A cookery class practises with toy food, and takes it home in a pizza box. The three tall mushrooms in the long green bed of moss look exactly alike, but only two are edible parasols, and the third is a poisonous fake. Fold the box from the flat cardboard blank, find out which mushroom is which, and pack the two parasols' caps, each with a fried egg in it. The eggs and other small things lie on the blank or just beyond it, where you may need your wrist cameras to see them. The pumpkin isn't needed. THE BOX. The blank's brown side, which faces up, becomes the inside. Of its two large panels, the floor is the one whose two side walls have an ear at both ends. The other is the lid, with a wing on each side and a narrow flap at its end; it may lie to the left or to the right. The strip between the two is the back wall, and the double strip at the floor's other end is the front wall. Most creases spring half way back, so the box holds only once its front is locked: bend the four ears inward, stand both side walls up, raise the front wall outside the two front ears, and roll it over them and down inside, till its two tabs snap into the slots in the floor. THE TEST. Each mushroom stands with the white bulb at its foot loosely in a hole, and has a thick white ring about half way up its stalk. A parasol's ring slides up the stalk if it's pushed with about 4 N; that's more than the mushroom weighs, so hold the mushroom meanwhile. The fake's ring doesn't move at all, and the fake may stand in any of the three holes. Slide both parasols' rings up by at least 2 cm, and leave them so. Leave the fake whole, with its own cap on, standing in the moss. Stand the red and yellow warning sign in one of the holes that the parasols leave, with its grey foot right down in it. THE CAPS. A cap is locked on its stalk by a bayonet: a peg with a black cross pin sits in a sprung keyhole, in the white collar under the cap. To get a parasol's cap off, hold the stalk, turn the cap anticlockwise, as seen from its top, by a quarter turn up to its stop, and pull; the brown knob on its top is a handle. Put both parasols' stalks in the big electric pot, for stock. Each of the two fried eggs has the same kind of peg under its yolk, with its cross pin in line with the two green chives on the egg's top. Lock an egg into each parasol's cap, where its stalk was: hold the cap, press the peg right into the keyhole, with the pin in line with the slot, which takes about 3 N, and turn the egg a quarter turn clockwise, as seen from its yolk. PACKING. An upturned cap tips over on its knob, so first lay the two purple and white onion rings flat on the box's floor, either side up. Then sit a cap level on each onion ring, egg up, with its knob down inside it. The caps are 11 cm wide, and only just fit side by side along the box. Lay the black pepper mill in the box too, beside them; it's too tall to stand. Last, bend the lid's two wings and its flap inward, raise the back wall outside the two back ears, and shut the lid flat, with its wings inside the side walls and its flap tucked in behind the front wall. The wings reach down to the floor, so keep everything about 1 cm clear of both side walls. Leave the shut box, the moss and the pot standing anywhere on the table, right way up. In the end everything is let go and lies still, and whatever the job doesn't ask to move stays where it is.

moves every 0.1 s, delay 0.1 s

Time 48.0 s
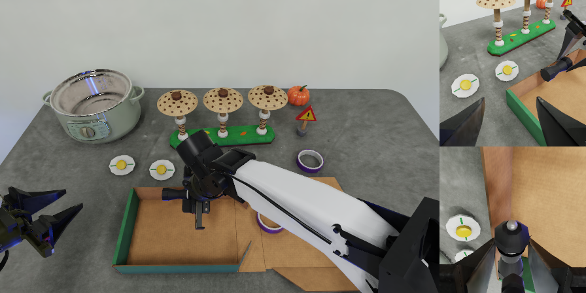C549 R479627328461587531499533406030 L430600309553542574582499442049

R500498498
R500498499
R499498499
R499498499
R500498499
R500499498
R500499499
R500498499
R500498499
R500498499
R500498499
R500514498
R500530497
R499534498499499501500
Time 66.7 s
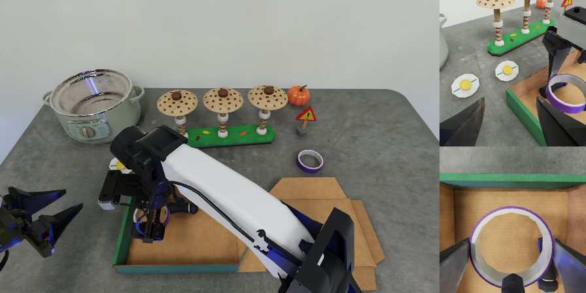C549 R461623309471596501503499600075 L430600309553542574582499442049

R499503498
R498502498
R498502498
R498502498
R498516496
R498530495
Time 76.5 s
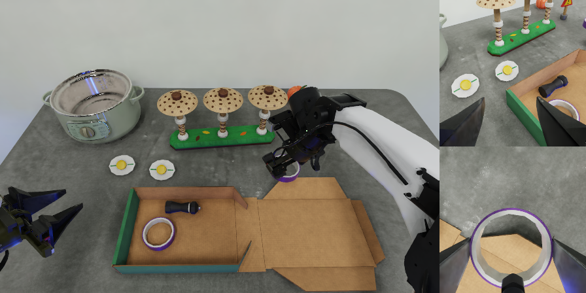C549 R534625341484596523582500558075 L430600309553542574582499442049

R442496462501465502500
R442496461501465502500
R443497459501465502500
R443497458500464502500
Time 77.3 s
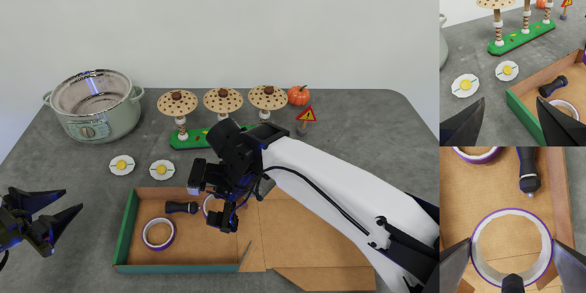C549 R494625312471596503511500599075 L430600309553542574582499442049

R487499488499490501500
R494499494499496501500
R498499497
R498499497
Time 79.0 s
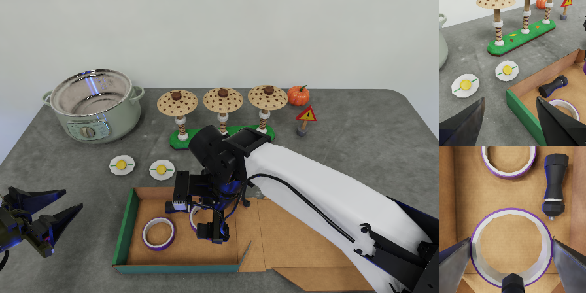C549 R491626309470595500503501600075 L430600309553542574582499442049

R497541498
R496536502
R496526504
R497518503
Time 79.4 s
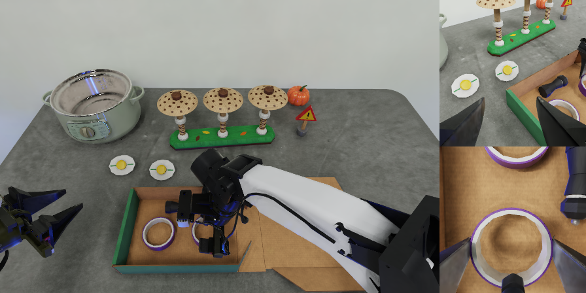C549 R491639307471596499502501600075 L430600309553542574582499442049

R498509503501500501514
R499504502500500501511
R499501501500500500506
hold
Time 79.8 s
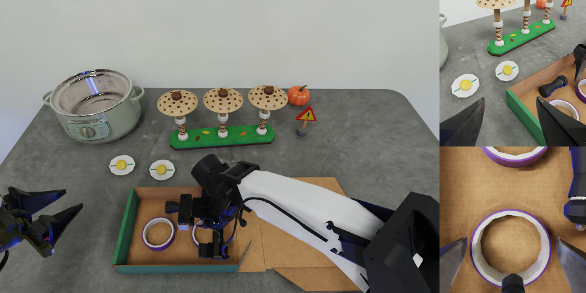C549 R490642308469595500502501600086 L430600309553542574582499442049

R501502501
R501503500
R501503500
R501502500
R501502500
R502502500
R502503499
R501503500
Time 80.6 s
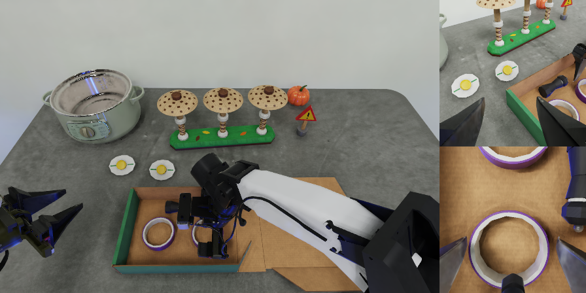C549 R490642308470595500502501600086 L430600309553542574582499442049

R501502500
hold
R501502500
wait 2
R501482500 L510505516502497500500
R501463500 L520510531503494499500
R502451501501501502500 L528514548505490498505
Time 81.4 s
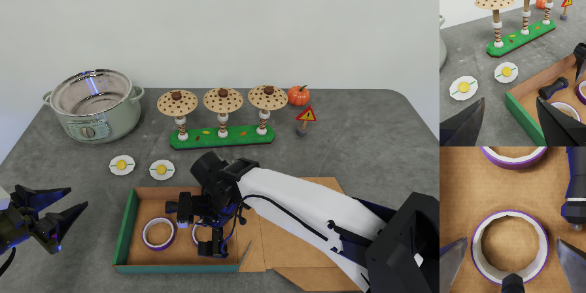C549 R490636308469595500502500600086 L434603314552542575582500443049

R504451500500501504500 L532514557506487497505
R509466504501504513500 L534514562508485497505
R513478509503506522500 L534511564509484497500
R513484515506508529492 L535509564510485496500
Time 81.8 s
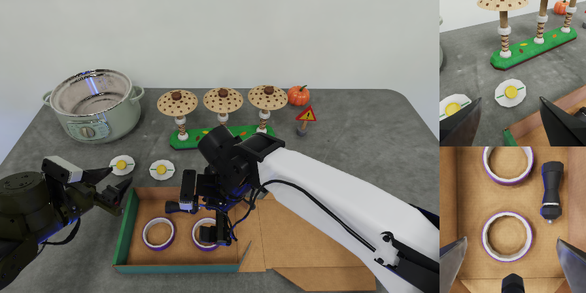C549 R493623309456590504507500600086 L448612336541538583590500455055

R510481520509508533492 L535511563509485496500
R508479521510508535491 L533515561508487496505
R508478521510509535495 L531519560506488497505
R508479519509508532494 L519520548504492498500
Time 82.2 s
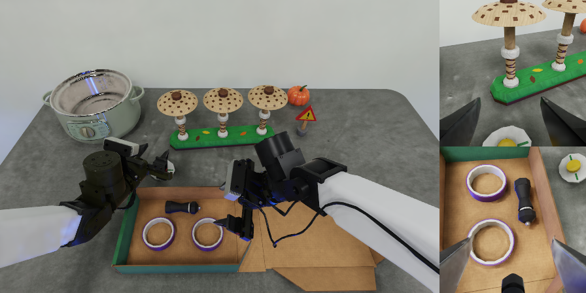C549 R498619315428568516519496598075 L461618357531529590595500468058

R508478518509507530500 L511521536502495499500
R508479516508506526495 L502514519
R507480514508506523500 L499507507
R507482513507506521500 L498501502
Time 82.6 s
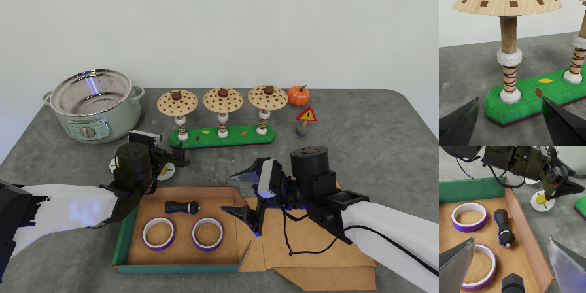C549 R502613320411534530530496595068 L466624368527527592596500472060

R508485512506505520500 L498501501
R508485511505505519500 L497503501
R508485510505505518500 L497503501
R508485510505505517494 L498503501
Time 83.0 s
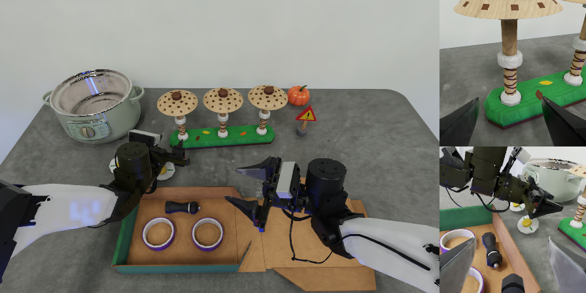C549 R504610324408511537537499593068 L466623369527527593596500472060

R509485509505505517494 L498503501
R509486508505505517495 L498503501
R509487508504505516500 L498503501
R507489506503504510500 L498503500
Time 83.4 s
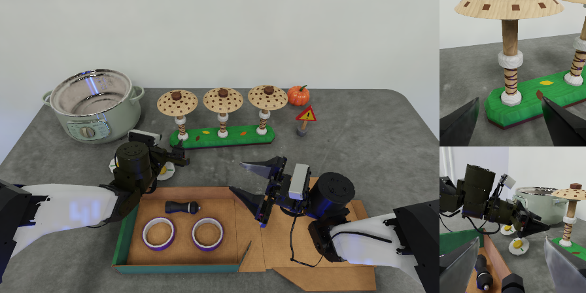C549 R507606327409491540541501591061 L466623369527527593596500472060

R505492503501503505500 L498503500
R503497502500502502500 L499503500
R502499502 L498503500
R503500503 L499503500
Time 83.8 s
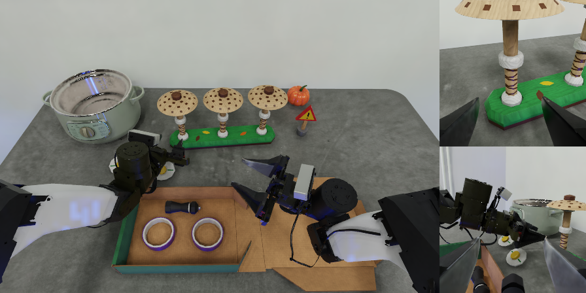C549 R507604327410487541541502591061 L466623369527526593596500473060

R502500503 L499503500
R502500503 L499503500
R502500502 L499503500
R502500502 L499503500
R502500502 L499502500
R502500502
R502500502
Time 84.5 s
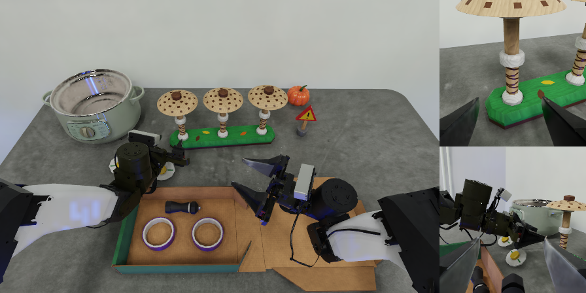C549 R507604327410487541541501591061 L465624369526527593596500473060

R502500502
R502500502
R501500501
R501500501
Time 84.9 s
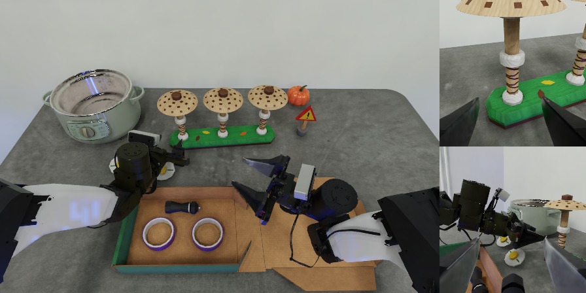C549 R507604328410487542542502591061 L465624369526527593596500473060

hold
L504507513500500500495
L509513526500500500495
L510517532499500500491
L510516531499501500494
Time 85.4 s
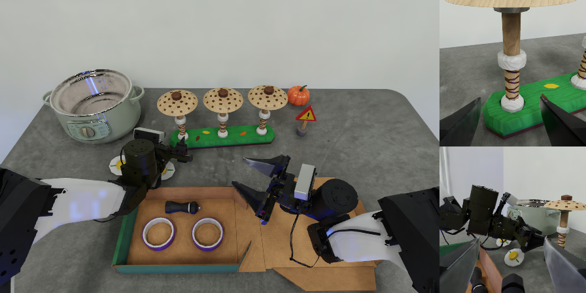C549 R508604328410487542542502591061 L467627375526526593596500474054

L508512524499501500490
L507509517499501501492
L506505513499501501489
L505505512499501500492
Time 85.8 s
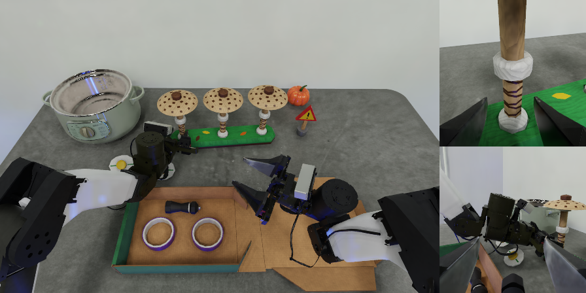C549 R508604328410487543543502590061 L470631385525526593597499474041

L504504507499501500460
L502503502499501500463
L502501500499501500478
L501502500500501501483
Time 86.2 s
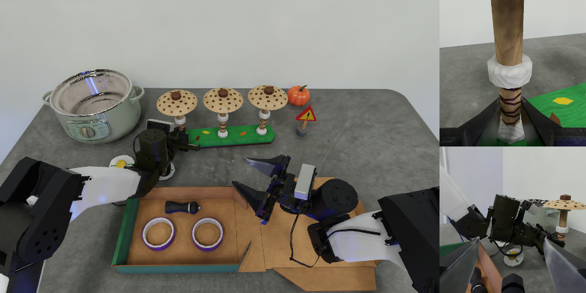C549 R508604328411487543543502590061 L471632387526526593596499474018

L501502500500501501483
L501501500500501500483
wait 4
L500490500
L501479500
L501467500
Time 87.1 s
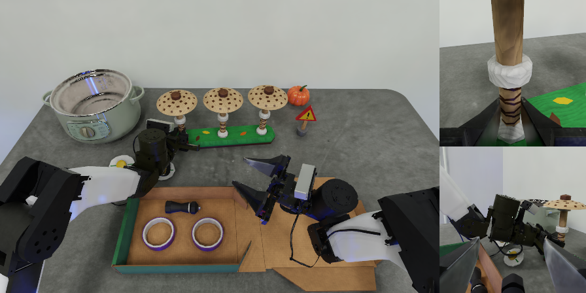C549 R508604328411487543543502590061 L471631386527528592596499473018

L501456501
L502455498502501500490
L503462493502503500490
L510477474501510500490
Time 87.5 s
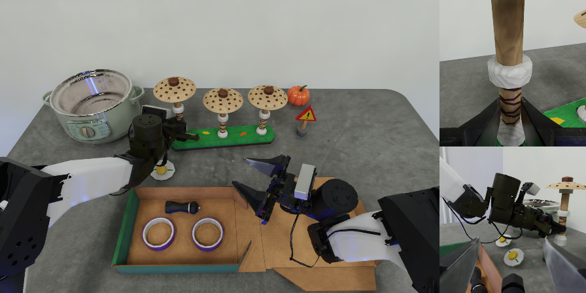C549 R508604328411487543543502590061 L471618385527528592596499472018

L517487456501517500490
L524489441502525500490
L528484433503529499490
L528481431504530498490
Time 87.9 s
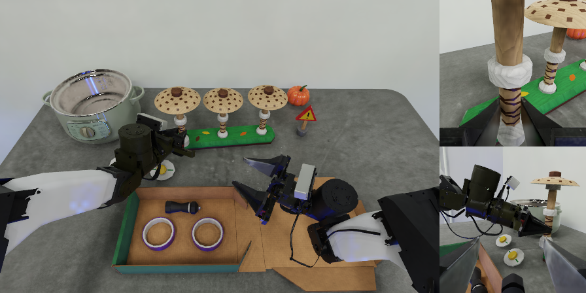C549 R508604328411487543543502590061 L476618364550531581585498448018

L528482432505529498490
L523486447504523498490
L518487460504517499490
L509489480504509499490
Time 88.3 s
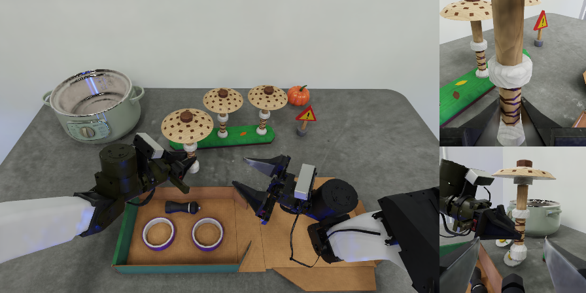C549 R508604328411487543543502590061 L484615343572529563567497426018

L505490492503505499490
L503491499503502499490
L502491500503501499490
L502491500503501499490
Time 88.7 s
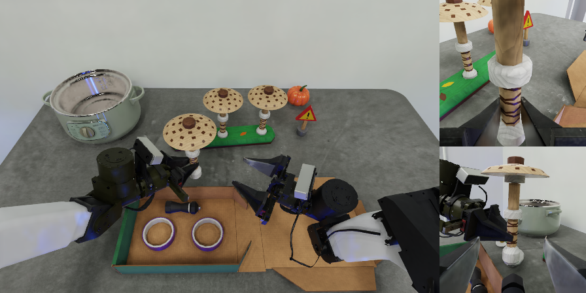C549 R508604328411487543543502590061 L485615342574529561564497423018

L502491500503501499490
L502491500503501499490
L502491500503501499490
L502491500503501499490
L502492500
L502494500
L501497500
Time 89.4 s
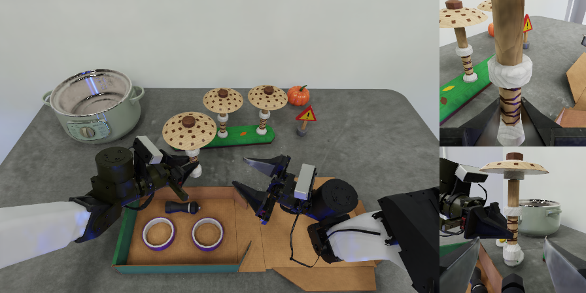C549 R508604328411487543543502590061 L485613342574527561564498423018

L501498500
L501497500
L501497500
L501498500
L501498500
L501498500
L501498500
L501498500
L501498500
L501498500
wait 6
R483498509
R465495518
R452496523499501500494
